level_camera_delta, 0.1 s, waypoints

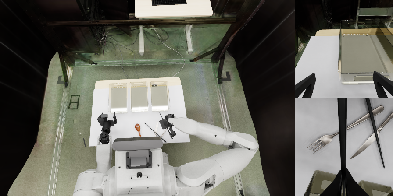R 144 1220 284, -6 99 11, -92 -1 -39, 5. L -294 1217 361, -4 35 93, 100 1 4, 89. Camera 1333, 1 93 38, 100 -1 0

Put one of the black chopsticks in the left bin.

R466492529501501500495 L500500500500500500500
